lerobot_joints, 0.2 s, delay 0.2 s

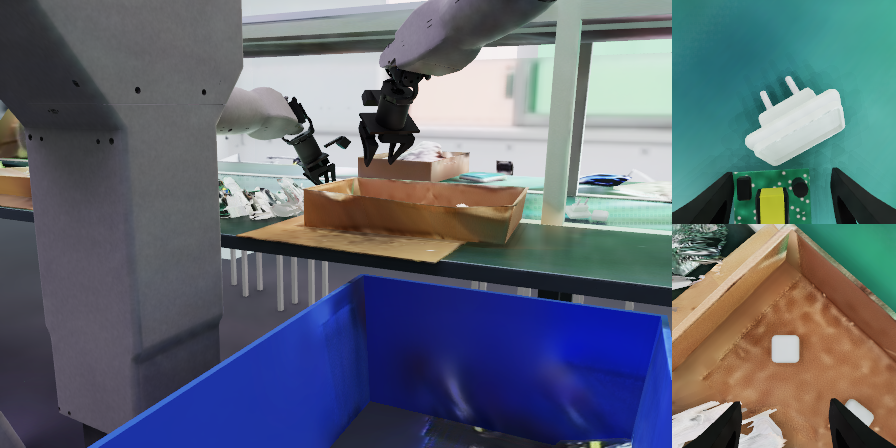R joints -61 -54 92 108 -74 -39 -10, 537 -96 125, 34 41 -85, 77 -64 0, 49. L joints 30 -1 2 -56 -53 36 63, 747 152 21, 32 -34 -88, -71 -71 1, 56. Camera -496 -616 231, 84 50 -20, 51 -86 0
{"right_j1.pos": -61.3, "right_j2.pos": -54.2, "right_j3.pos": 92.0, "right_j4.pos": 107.7, "right_j5.pos": -73.7, "right_j6.pos": -39.5, "right_j7.pos": -9.7, "right_grip.pos": 55, "left_j1.pos": 30.0, "left_j2.pos": -1.1, "left_j3.pos": 1.8, "left_j4.pos": -56.2, "left_j5.pos": -53.3, "left_j6.pos": 35.6, "left_j7.pos": 62.7, "left_grip.pos": 63}

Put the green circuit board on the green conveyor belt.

{"right_j1.pos": -61.0, "right_j2.pos": -54.4, "right_j3.pos": 92.0, "right_j4.pos": 108.0, "right_j5.pos": -73.8, "right_j6.pos": -39.1, "right_j7.pos": -10.3, "right_grip.pos": 55, "left_j1.pos": 30.2, "left_j2.pos": -1.1, "left_j3.pos": 1.8, "left_j4.pos": -56.3, "left_j5.pos": -53.4, "left_j6.pos": 35.8, "left_j7.pos": 62.5, "left_grip.pos": 30}
